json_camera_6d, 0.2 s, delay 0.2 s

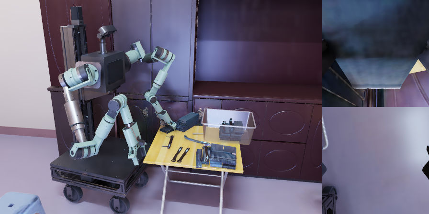R -102 274 1449, 27 93 24, -36 33 -87, 75. L 76 156 2168, 40 63 67, -73 -23 65, 68. Camera 905, 0 -94 -34
{"right": {"position": [-0.102, 0.274, 1.449], "rotation": [0.894, -0.148, -0.424, -0.359, 0.332, -0.872], "gripper": 0.075}, "left": {"position": [0.076, 0.156, 2.168], "rotation": [-0.557, 0.745, -0.367, -0.729, -0.228, 0.645], "gripper": 0.068}}

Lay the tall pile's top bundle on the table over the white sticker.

{"right": {"position": [-0.102, 0.275, 1.449], "rotation": [0.895, -0.147, -0.422, -0.357, 0.332, -0.873], "gripper": 0.075}, "left": {"position": [0.076, 0.156, 2.168], "rotation": [-0.557, 0.745, -0.367, -0.729, -0.228, 0.645], "gripper": 0.075}}
